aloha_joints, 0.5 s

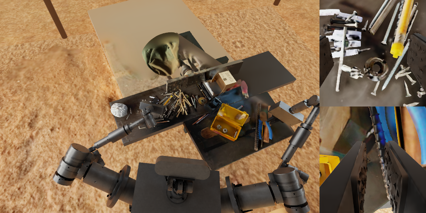R joints 122 -76 -46 -83 29 127 10, 485 -556 142, 11 24 -96, -39 -88 -27, 13. L joints 56 102 -58 -92 4 77 -48, 574 150 63, 66 -13 -74, -19 -98 0, 60. Camera -171 41 1240, 53 6 -85, 11 -99 0
[0.970, 1.783, -1.004, -1.603, 0.077, 1.345, -0.830, 0.77, 2.126, -1.321, -0.796, -1.455, 0.513, 2.214, 0.177, 0.16]

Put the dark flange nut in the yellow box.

[0.879, 1.945, -1.000, -1.435, 0.299, 1.545, -1.159, 0.47, 2.127, -1.317, -0.796, -1.457, 0.512, 2.213, 0.176, 0.16]
